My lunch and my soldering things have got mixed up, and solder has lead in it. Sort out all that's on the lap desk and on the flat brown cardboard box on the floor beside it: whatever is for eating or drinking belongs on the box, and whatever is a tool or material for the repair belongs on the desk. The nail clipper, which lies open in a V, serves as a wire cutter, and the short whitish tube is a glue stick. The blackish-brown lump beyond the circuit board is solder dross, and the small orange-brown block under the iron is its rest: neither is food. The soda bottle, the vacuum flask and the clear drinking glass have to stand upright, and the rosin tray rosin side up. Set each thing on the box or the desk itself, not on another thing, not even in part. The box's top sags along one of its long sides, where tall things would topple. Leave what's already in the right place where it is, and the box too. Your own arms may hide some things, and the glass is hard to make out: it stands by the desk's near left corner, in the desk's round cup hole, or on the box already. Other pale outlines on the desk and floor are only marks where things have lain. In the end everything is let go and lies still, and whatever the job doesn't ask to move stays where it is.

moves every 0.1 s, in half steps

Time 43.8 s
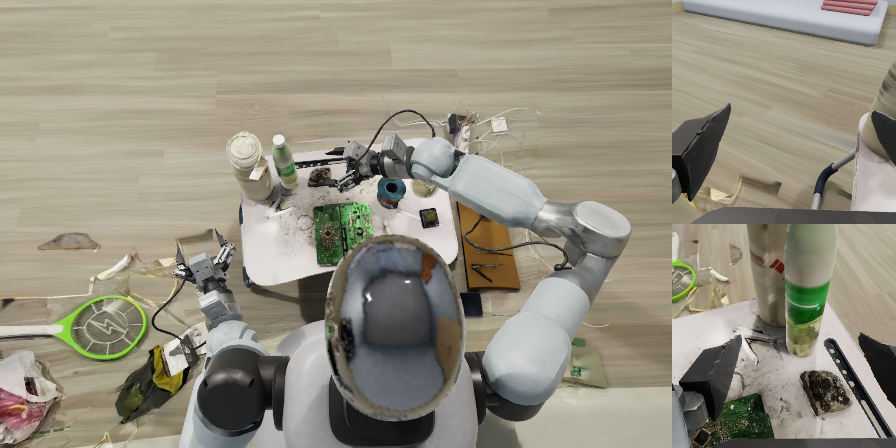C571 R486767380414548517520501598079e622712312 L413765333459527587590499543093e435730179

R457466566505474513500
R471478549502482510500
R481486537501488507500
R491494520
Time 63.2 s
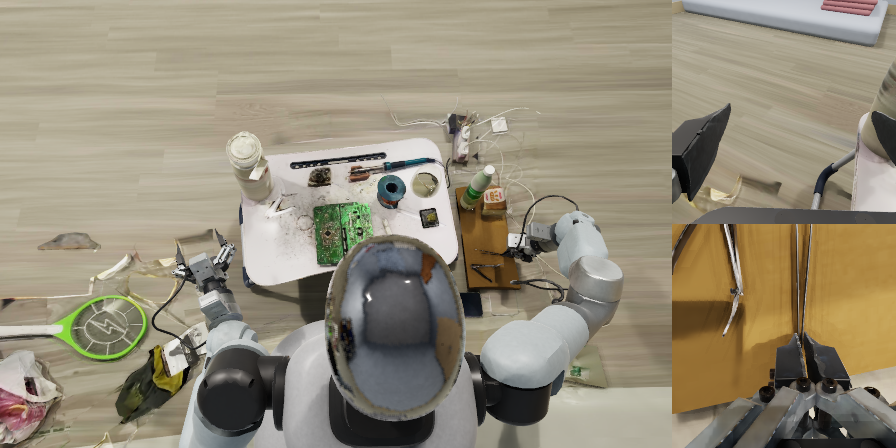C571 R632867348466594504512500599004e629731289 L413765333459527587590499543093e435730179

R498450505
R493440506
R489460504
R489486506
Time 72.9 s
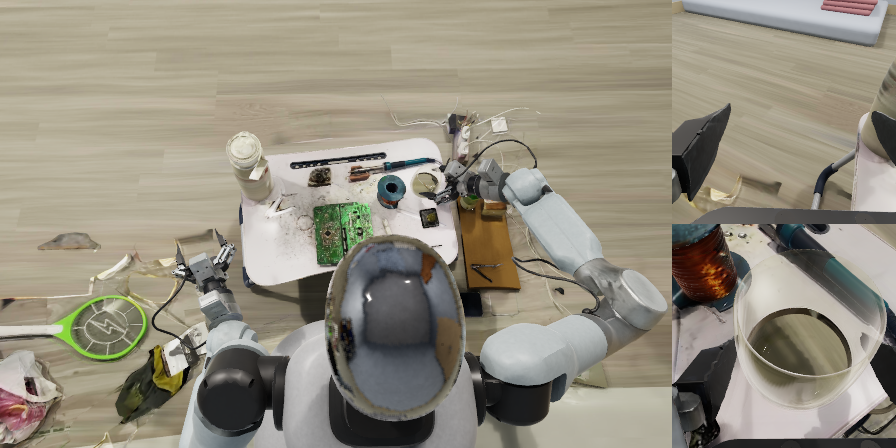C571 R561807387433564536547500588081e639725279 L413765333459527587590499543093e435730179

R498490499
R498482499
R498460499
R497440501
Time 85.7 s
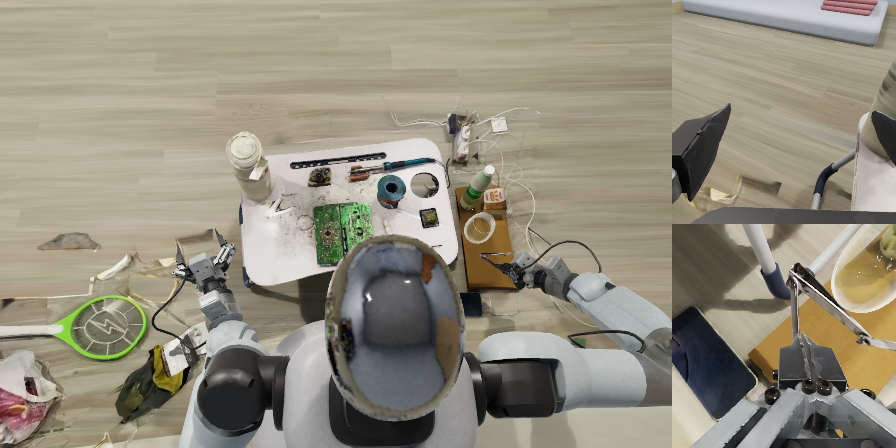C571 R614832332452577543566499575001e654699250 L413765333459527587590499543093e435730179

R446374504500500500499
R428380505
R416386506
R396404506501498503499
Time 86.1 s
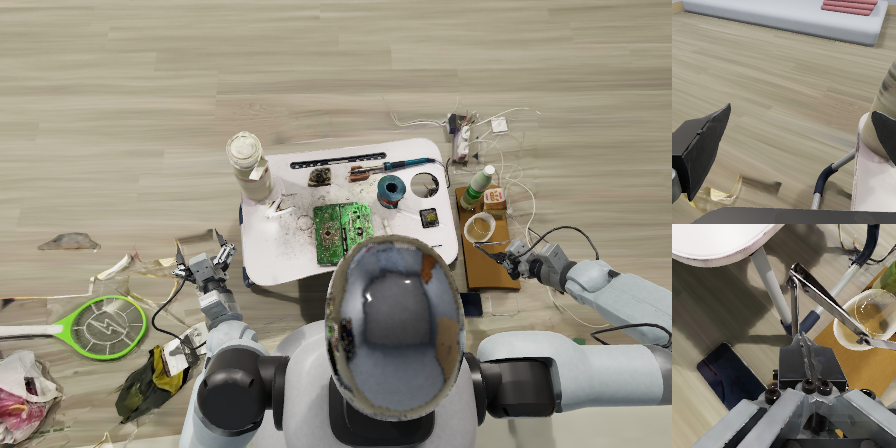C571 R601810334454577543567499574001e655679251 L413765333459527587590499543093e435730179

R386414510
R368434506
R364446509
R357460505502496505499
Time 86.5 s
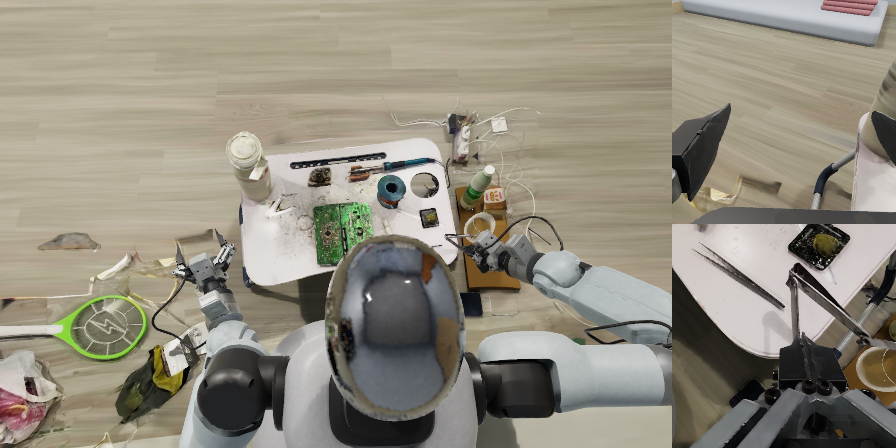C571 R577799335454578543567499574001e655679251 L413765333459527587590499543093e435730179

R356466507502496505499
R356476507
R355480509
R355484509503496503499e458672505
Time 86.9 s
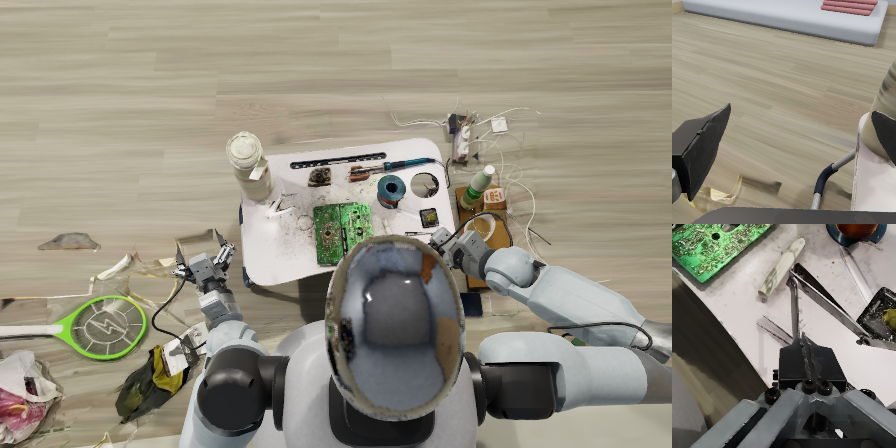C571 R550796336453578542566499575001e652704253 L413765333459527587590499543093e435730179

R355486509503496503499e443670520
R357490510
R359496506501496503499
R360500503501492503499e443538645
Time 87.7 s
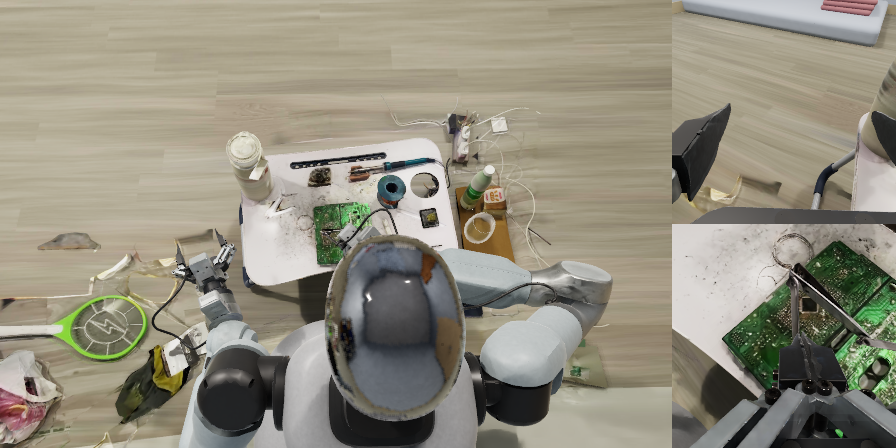C571 R494797338450577541563500577001e622737291 L413765333459527587590499543093e435730179

R368510506502494501499e383536583
R379512506e387524574
R385510512
R397516508501498498499
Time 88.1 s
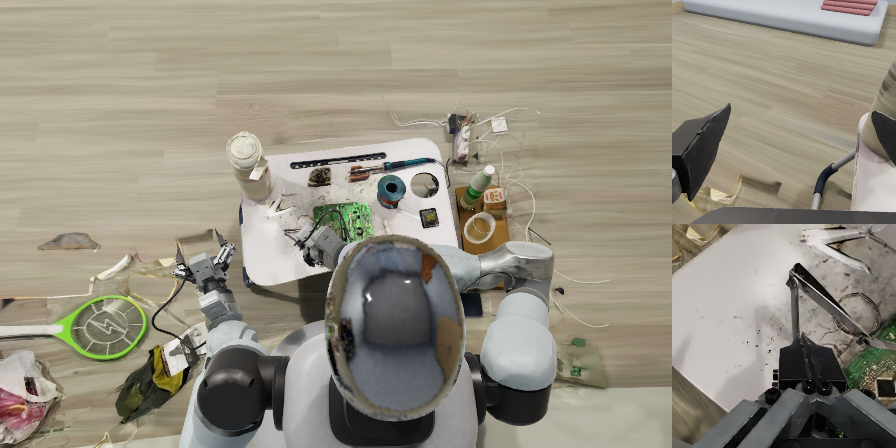C571 R470799338449576540562500579001e600744304 L413765333459527587590499543093e435730179

R407518506e410502543
R429526507501498498499e432486544
R445530510
R474542508
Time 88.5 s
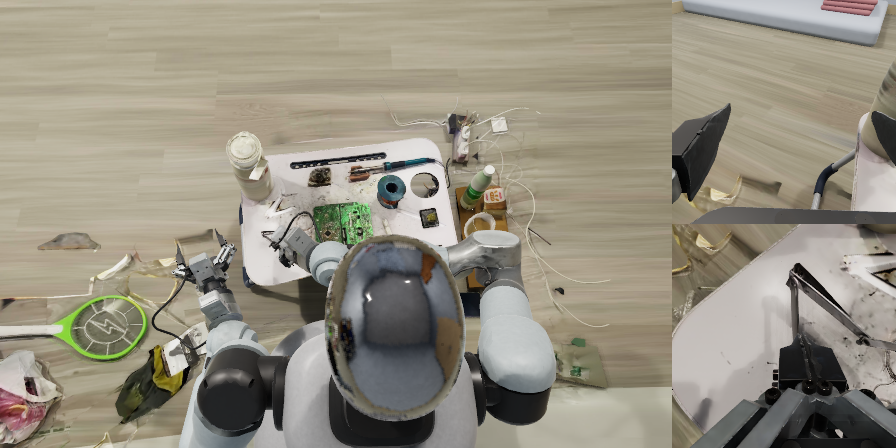C571 R456803339449576539560500580001e586743310 L413765333459527587590499543093e435730179

R491546505e488480521
R502542501e496470529
R503526503
R498510504
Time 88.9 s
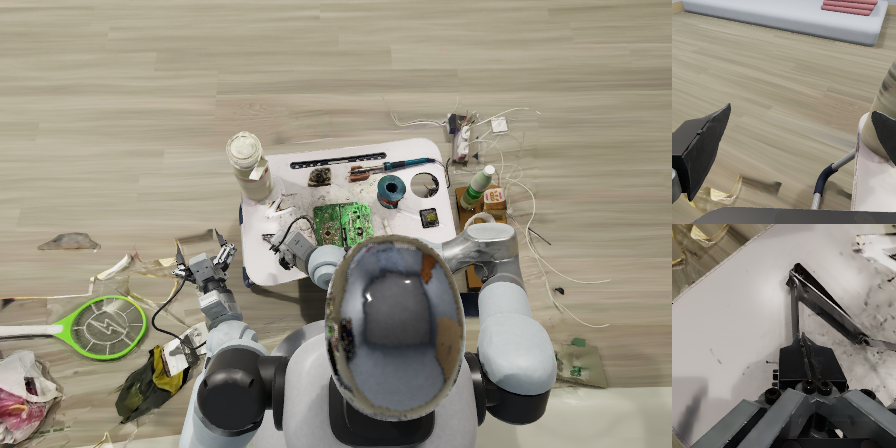C571 R456810339449577539561500579001e585741313 L413765333459527587590499543093e435730179

R498502504e499490508
R497498503500498500517e499490508
R498498504502498501517
R499500502502500501514
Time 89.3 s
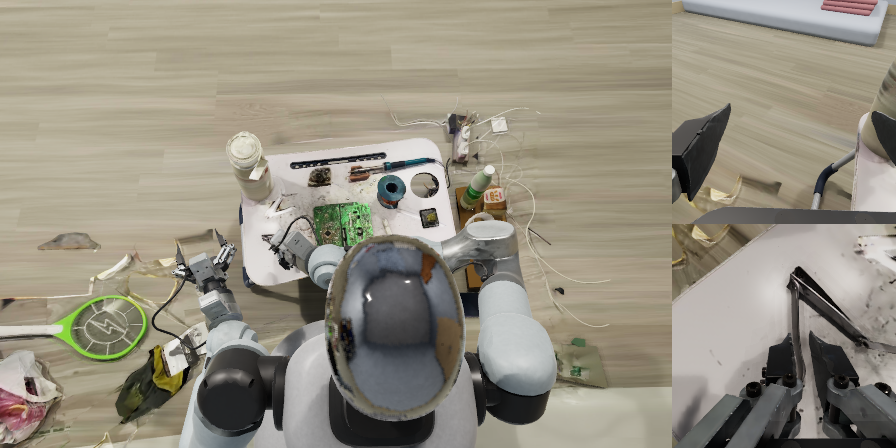C571 R455810339449576539560500580014e585740314 L413765333459527587590499543093e435730179

R501502503500500500505
hold
hold
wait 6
R504486495
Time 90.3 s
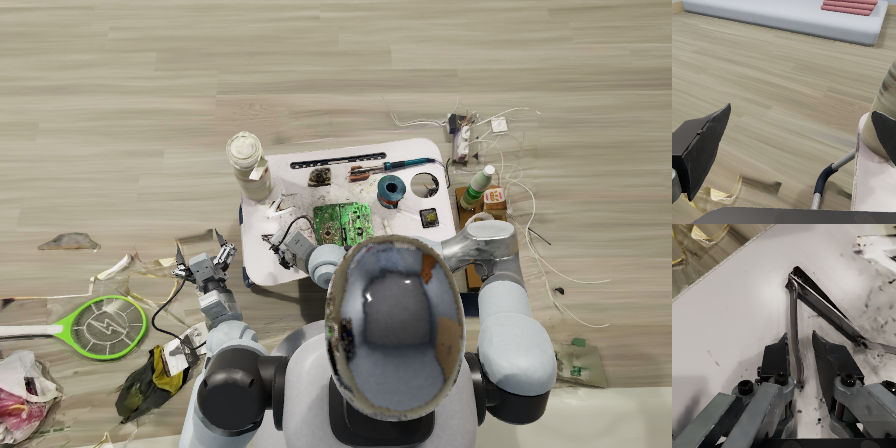C571 R456810339449577539560500580017e585739314 L413765333459527587590499543093e435730179

R508472493
R507442499501502503500e511466525
R506424505e510452535
R495404535507504508540
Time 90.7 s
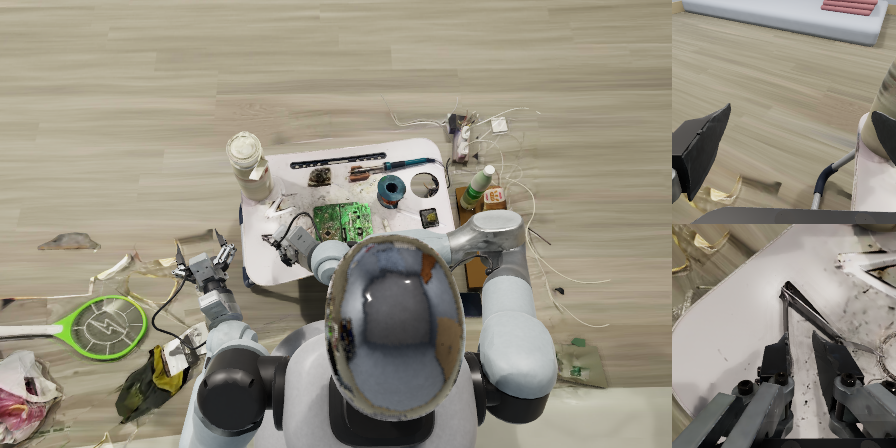C571 R458800340449576540561500579021e587733318 L413765333459527587590499543093e435730179

R486396555510506511540
R483388571510510511540e500448535
R485386572510510511540e496438538
R481380577514508513536
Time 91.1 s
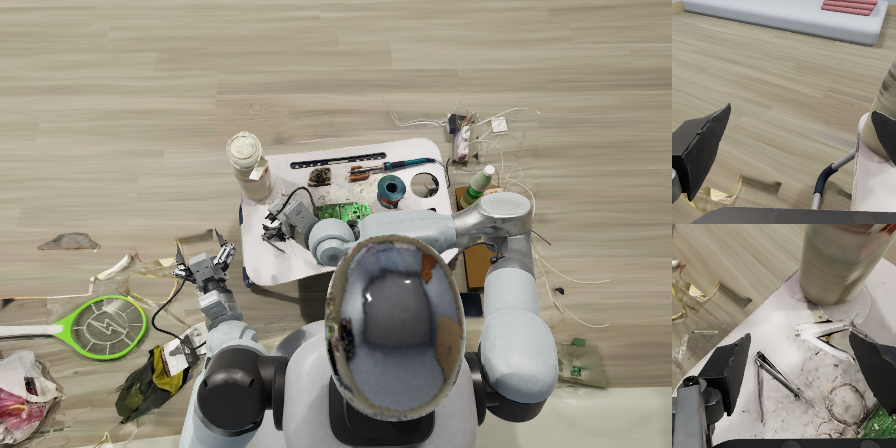C571 R455778353446569548566500575074e587724324 L413765333459527587590499543093e435730179

R482384573511510514524
R483388571509510513511
R483392571512510512500e489442528
R486408564511510509500e489438528
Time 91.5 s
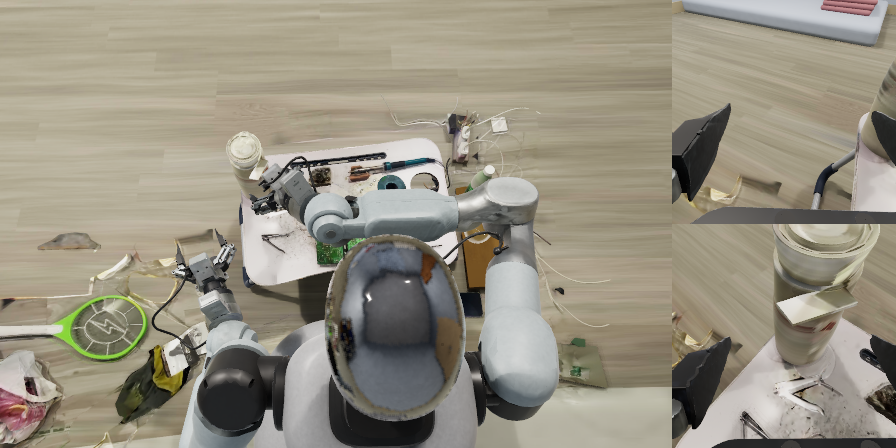C571 R452757367444561556571500570092e586715329 L413765333459527587590499543093e435730179

R489422554510506507500
R491448535506504505500
R494462524503504503500
R496482509e497476507
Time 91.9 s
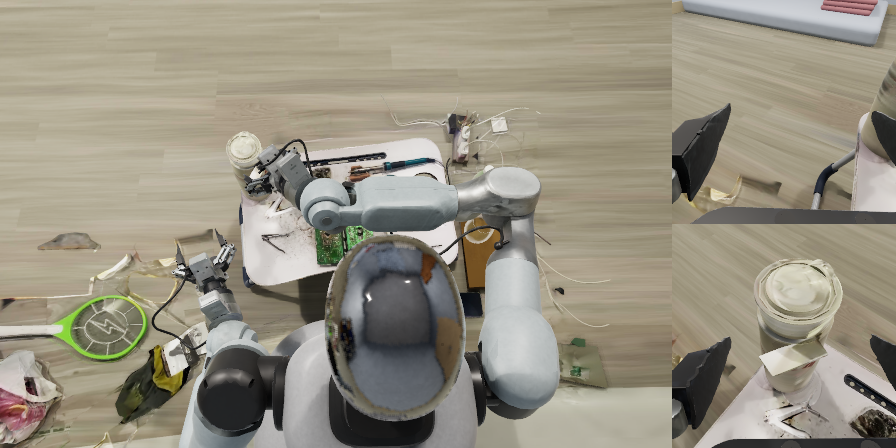C571 R451748374444558560573500568092e584709331 L413765333459527587590499543093e435730179

R498490505e499480506
hold
hold
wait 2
R490506507
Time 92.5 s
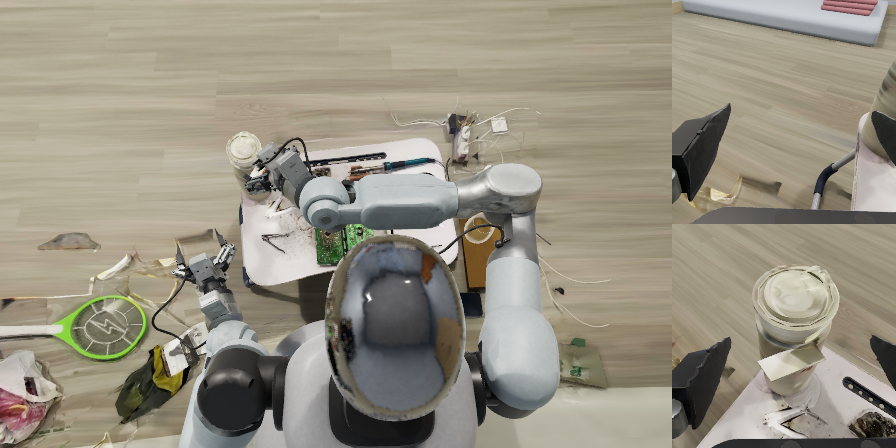C571 R451747374444557560573500568092e583707332 L413765333459527587590499543093e435730179

R485512513
R474526528
R466538537e466496507
R467544540e464496506
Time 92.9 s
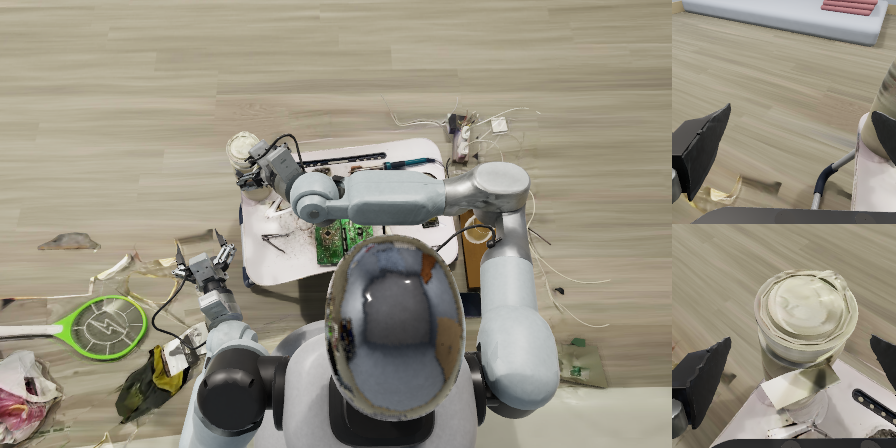C571 R444753379444557560573501568092e578707333 L413765333459527587590499543093e435730179

R472536542
R476528538
R480526528
R486522520
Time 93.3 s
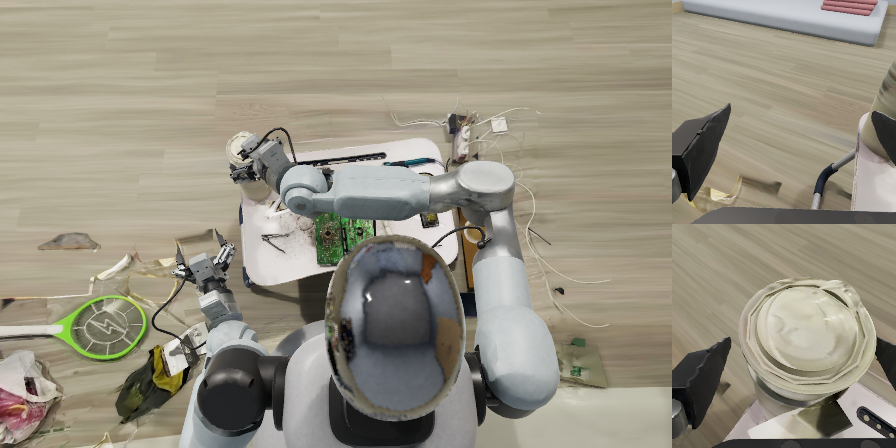C571 R439758386444557560573500568092e573708333 L413765333459527587590499543093e435730179

R490518513
R495510506
R499504502
hold
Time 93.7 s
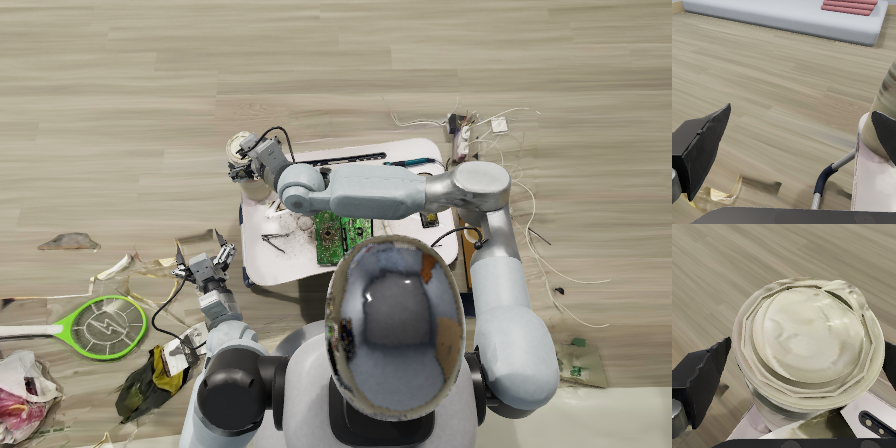C571 R438759387444557560573500568092e571708333 L413765333459527587590499543093e435730179

hold
R500502500500500500460
R500502500500500500460
R501502498500500500460
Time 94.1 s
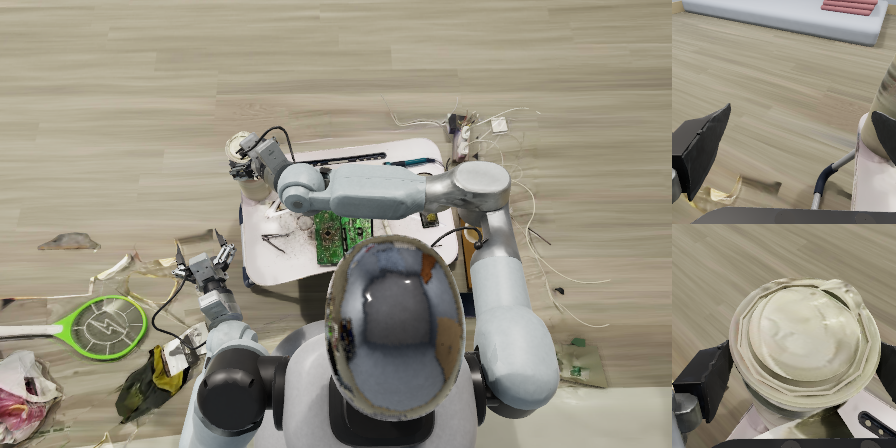C571 R438759387444557560573500568083e571708333 L413765333459527587590499543093e435730179

R501502498500500500460
R499502497500500500460
R499502497500500500460
R501494498
R501484498
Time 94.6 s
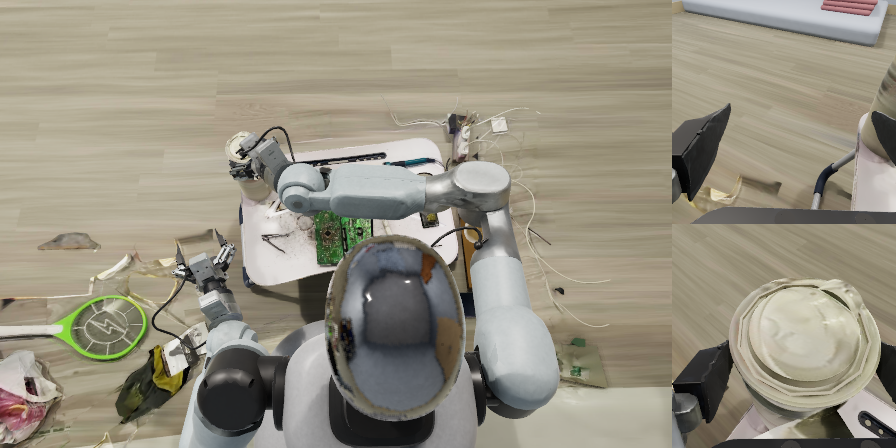C571 R439759387445558560573500568083e571708333 L413765333459527587590499543093e435730179

R499464497
R497444501
R496434505
R495436506
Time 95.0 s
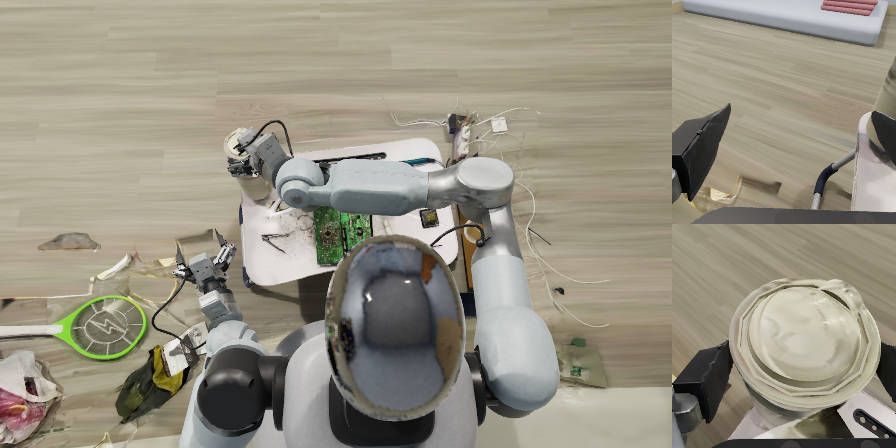C571 R439752387445559560573500568083e571705334 L413765333459527587590499543093e435730179

R496460505
R497474503e502480505
R497484503e503484503
R498482504
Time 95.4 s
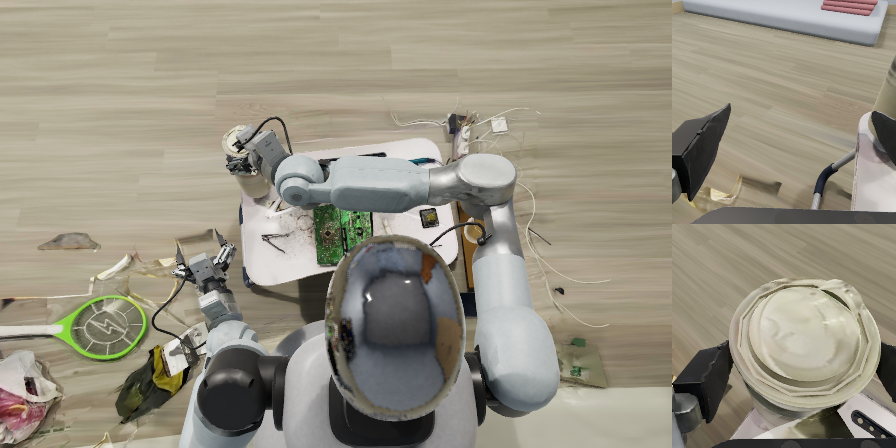C571 R439750387445559560573500568083e571702335 L413765333459527587590499543093e435730179

R497484503
R497484503
R497484503
R497484503
R497484503
R497488503
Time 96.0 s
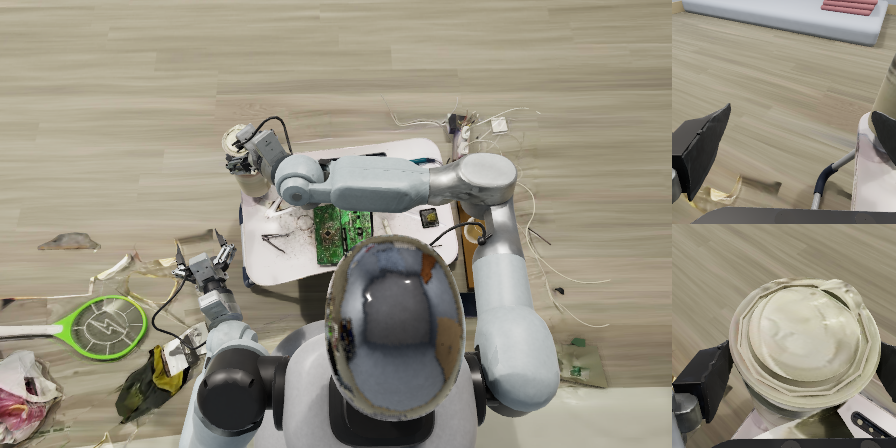C571 R439749387445558560573500568083e571702335 L413765333459527587590499543093e435730179

R498492504
R499494502
R499496502
R499496502
R499496502
R499496502
R499496502
R499496502
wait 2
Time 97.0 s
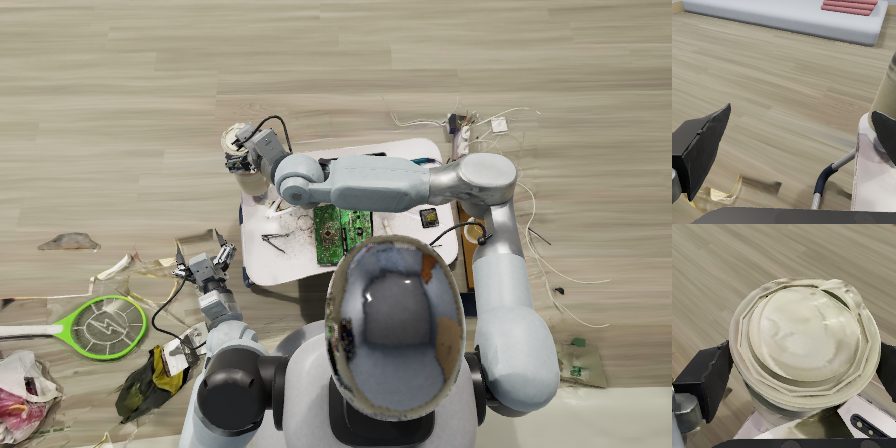C571 R438748387445557560573500568083e572702335 L413765333459527587590499543093e435730179

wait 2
R508488497
R517478497
R547472488
R573472480500502500490
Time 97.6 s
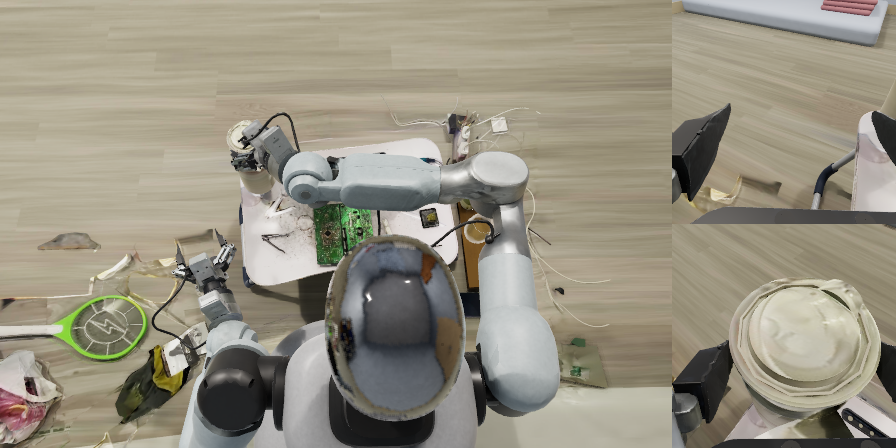C571 R445744386445557561574500567083e579700334 L413765333459527587590499543093e435730179

R601474471
R617472461500502500490e613476479
R626476459e622476468
R627480457500502500490
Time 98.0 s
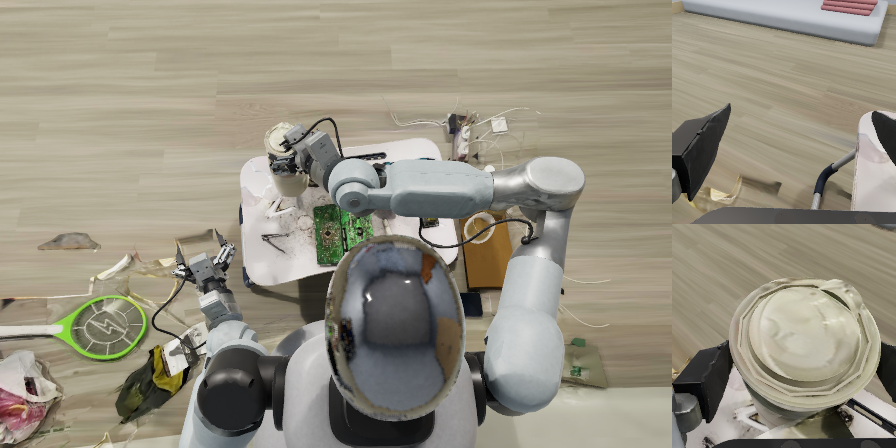C571 R470738381447557563576500565083e601696329 L413765333459527587590499543093e435730179

R630486456
R630482456500502500490
R631482458
R629486458500502500490
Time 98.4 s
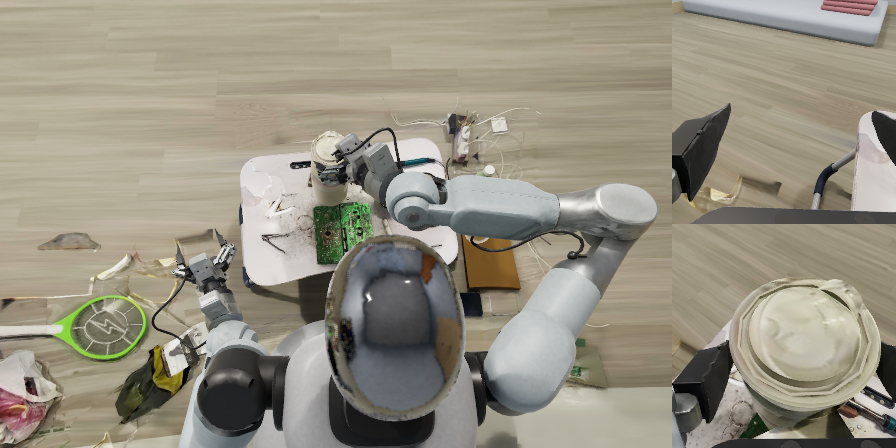C571 R497735373448557564577500563083e626693313 L413765333459527587590499543093e435730179

R632490461500504500490
R632492461499504497490
R633496459499504497490
R634498462500504500490
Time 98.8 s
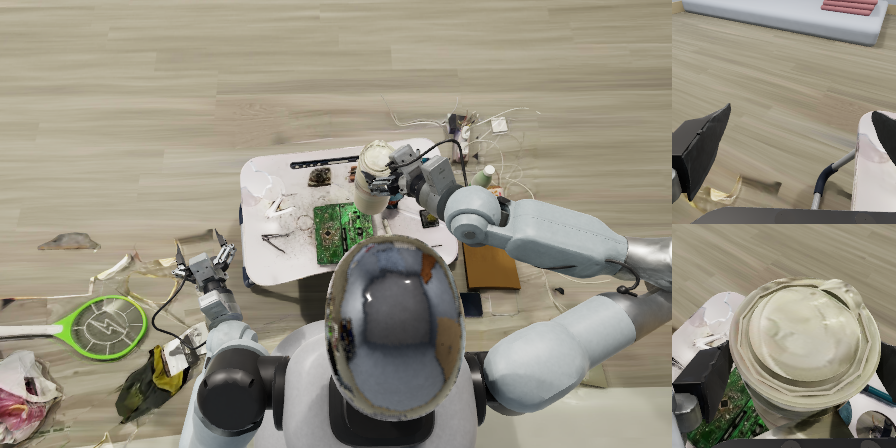C571 R524733366449557565579500562083e647688285 L413765333459527587590499543093e435730179

R636506461500506500490
R636516461498506499490
R635524458496506500490
R637530459496508500490
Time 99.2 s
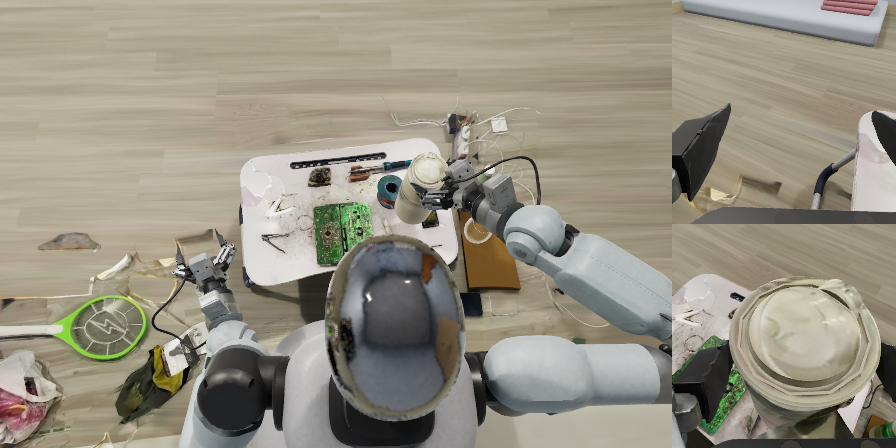C571 R551734359451556567580499560083e655682249 L413765333459527587590499543093e435730179

R636536463496508500490
R634542462496508500490
R635554464496510500490e468436391
R633562464496510500490e466432419
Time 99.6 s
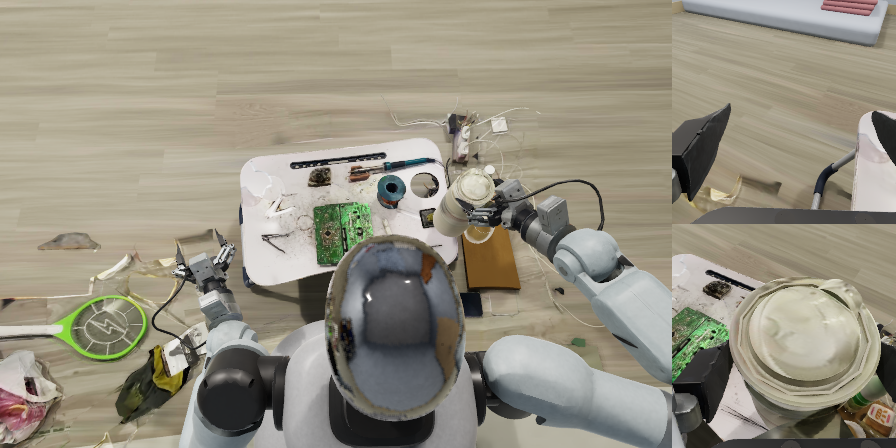C571 R576741352453556569582499557083e651673223 L413765333459527587590499543093e435730179

R627576461496508500490
R624582464496510500490
R611600463495510502490
R600610464495508502490
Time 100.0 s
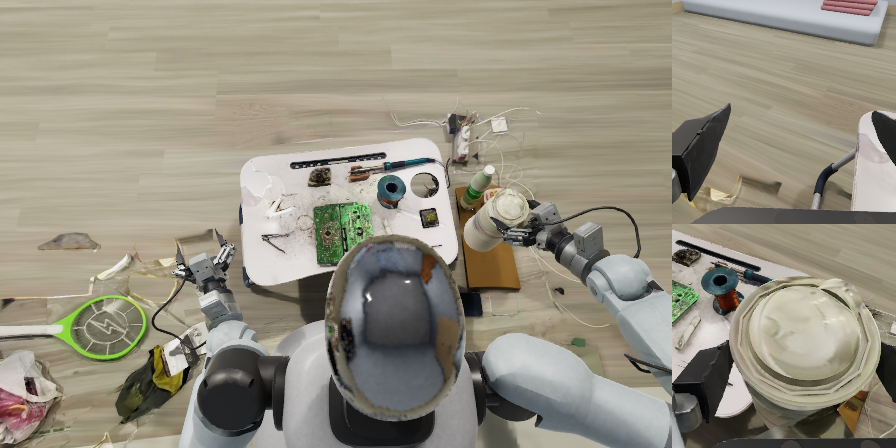C571 R599757346456556571584498554083e648667218 L413765333459527587590499543093e435730179

R582626465495506502490e515494549
R569634470495506502490e524504568
R553640471493506501490
R543642473494506499490
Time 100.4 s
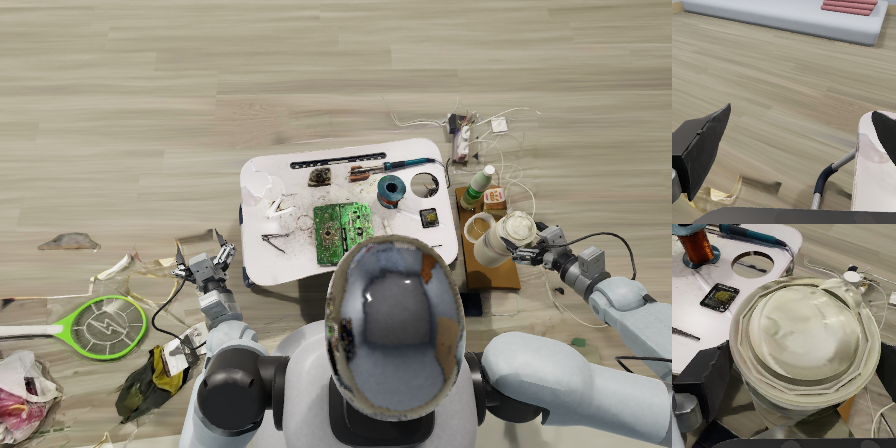C571 R611781342458556572586499551083e652669230 L413765333459527587590499543093e435730179

R529630480
R520620480
R514602484
R510592487
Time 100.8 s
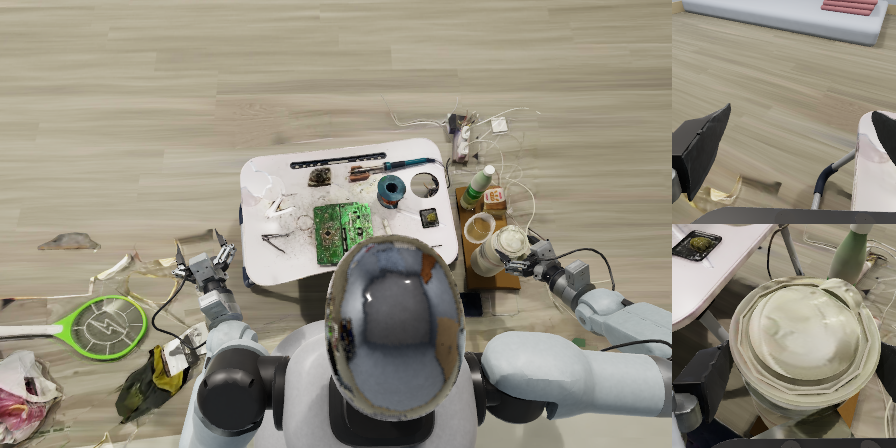C571 R613803341458556571586499551083e655679246 L413765333459527587590499543093e435730179

R509576489
R508564488
R509546489
R507534490
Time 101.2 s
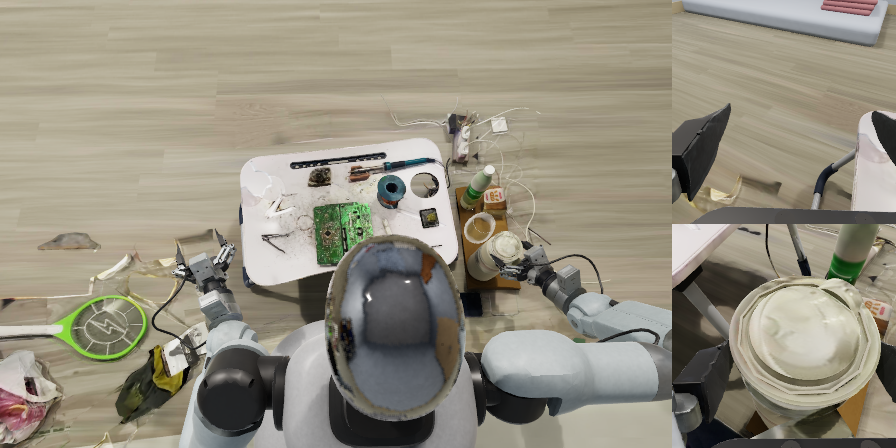C571 R613813340458557571586499551083e655685254 L413765333459527587590499543093e435730179

R506520492
R504512491
R504506491497502501514
R506506492497502501510
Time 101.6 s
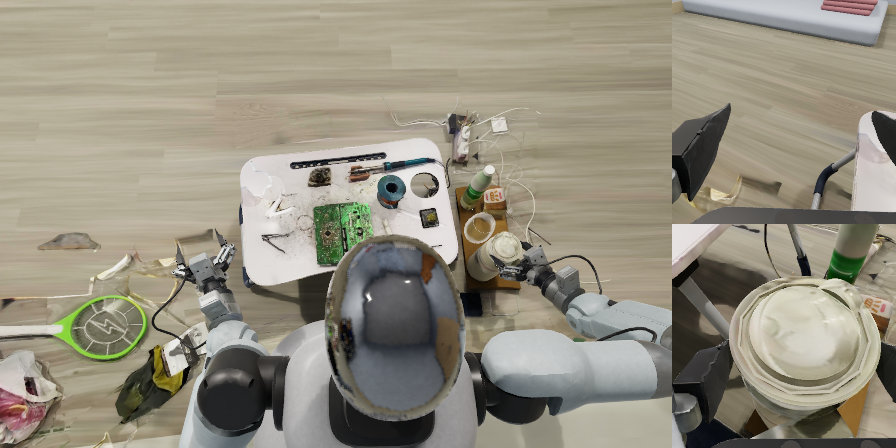C571 R613814341458556571586500551086e655686255 L413765333459527587590499543093e435730179

R504506491498502499508
R506510487
R504510486
R507512485
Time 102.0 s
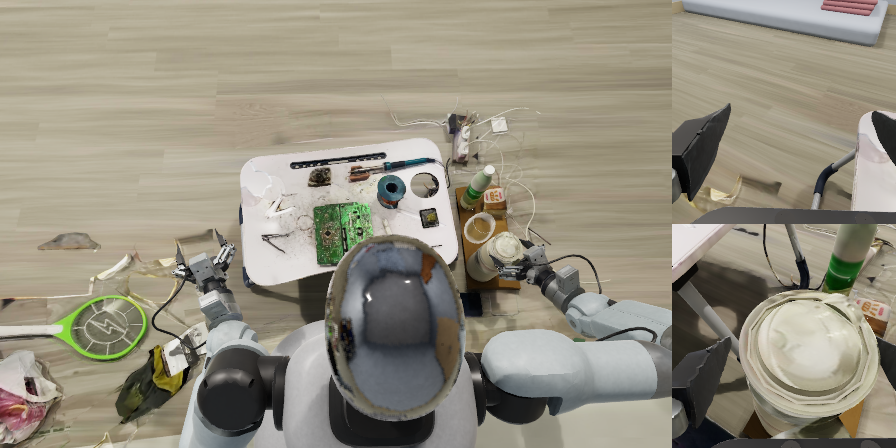C571 R613813341459556572586499551091e655686255 L413765333459527587590499543093e435730179

R507512485
R504510486
R504510486
R504510486
R504510486
R504510486
R502508490
R502506495
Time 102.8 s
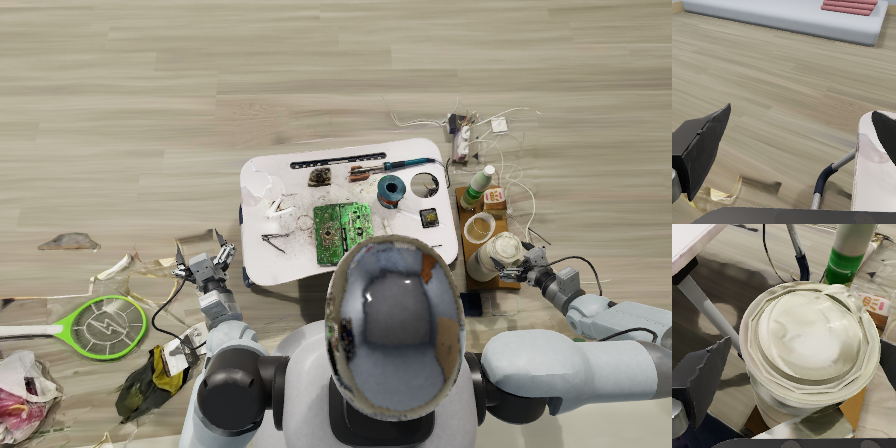C571 R614814340459557571587499550091e655686255 L413765333459527587590499543093e435730179

R502504496
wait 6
R510492493
R520482485
R536460459
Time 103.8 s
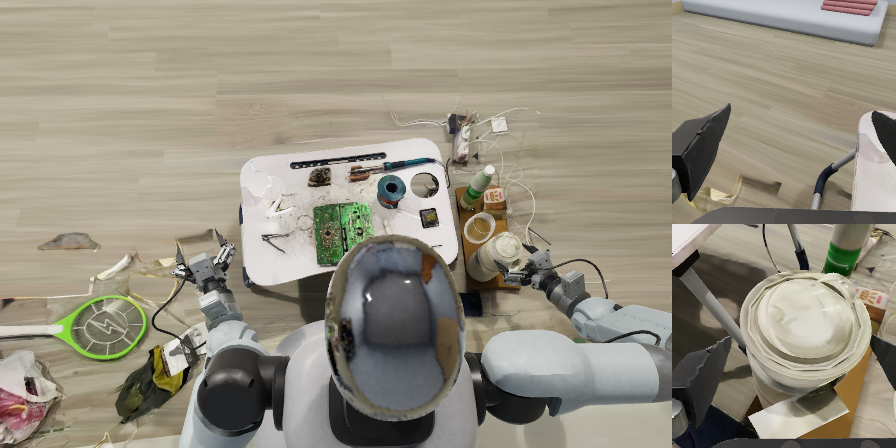C571 R617812336459558570586500550091e655683251 L413765333459527587590499543093e435730179

R540440441
R537430442
R529426451
R517440473
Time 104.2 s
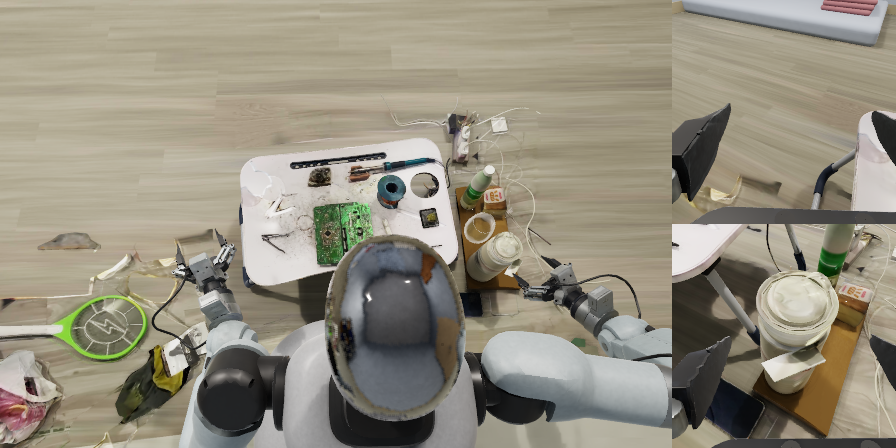C571 R624800324459558570587500550091e654672238 L413765333459527587590499543093e435730179

R513458486
R501476498
R501488503
R498494505
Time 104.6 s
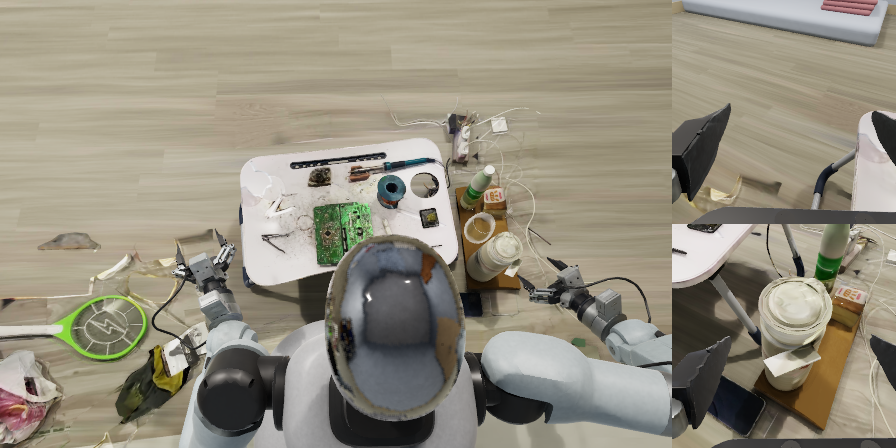C571 R625796323459558571587500550091e653669234 L413765333459527587590499543093e435730179

R499496506
R499496506
R499496506
R499496506
R499496506
R500496504
hold
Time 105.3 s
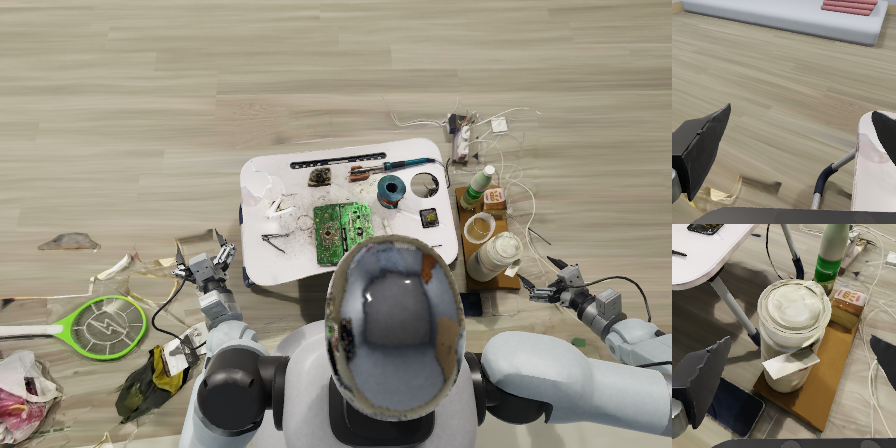C571 R625796323459557571587500550091e653669234 L413765333459527587590499543093e435730179

hold
hold
hold
hold
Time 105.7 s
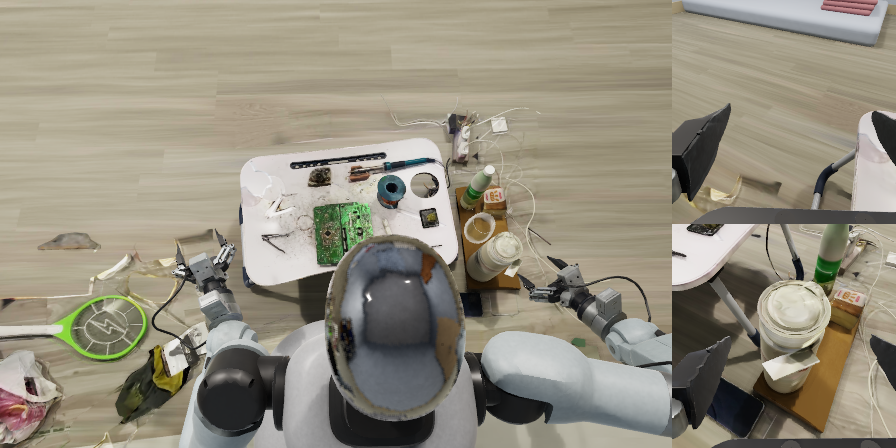C571 R625796323459557571587500550091e653669234 L413765333459527587590499543093e435730179

hold
hold
hold
hold
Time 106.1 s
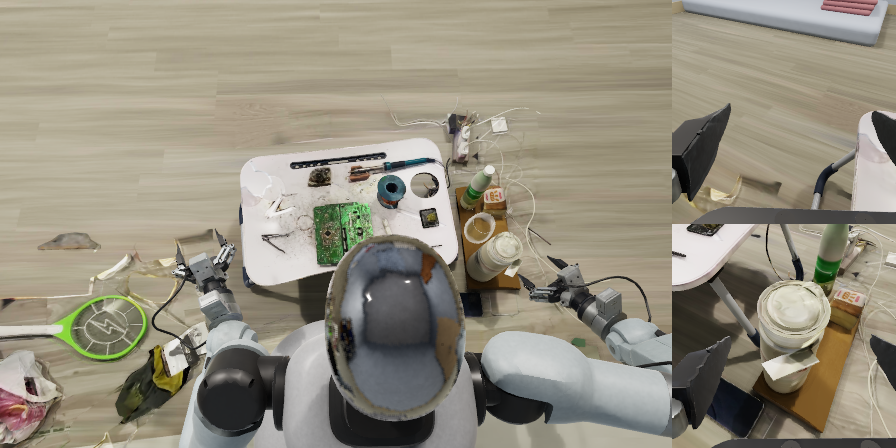C571 R625796323459557571587500550091e653669234 L413765333459527587590499543093e435730179

hold
hold
hold
hold
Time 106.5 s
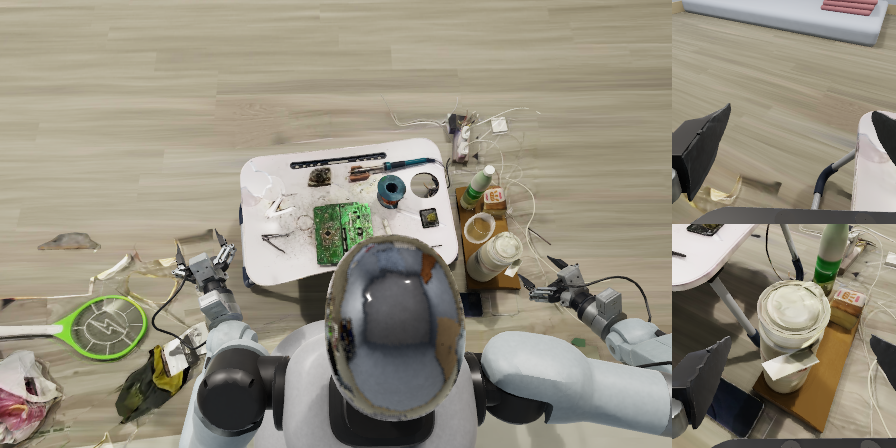C571 R625796323459557571587500550091e653669234 L413765333459527587590499543093e435730179

done
